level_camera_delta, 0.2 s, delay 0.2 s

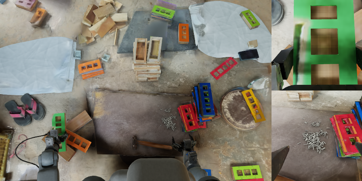R 267 1324 227, -10 58 81, 99 -2 14, 101. L -519 1396 263, -16 76 63, 99 10 12, 81. Camera 1513, -1 93 37, 100 1 0

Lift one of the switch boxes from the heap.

R497499500500499501500 L505498500501501500459
